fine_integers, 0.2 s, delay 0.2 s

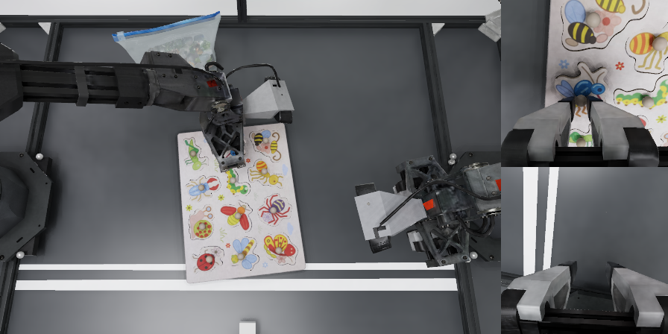R -40 -264 103, 0 -1 -100, 98 18 0, 31. L 125 42 26, 0 1 -100, -97 -26 0, 11. Camera -130 -13 704, 29 1 -96, 0 -100 -1
-3977,-26412,10285,20019,24073,-154,3080,12466,4190,2598,-24889,19113,99,1119

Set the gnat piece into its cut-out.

-3962,-26414,10308,20019,24073,-154,3139,12524,4302,2390,-24808,19092,173,0
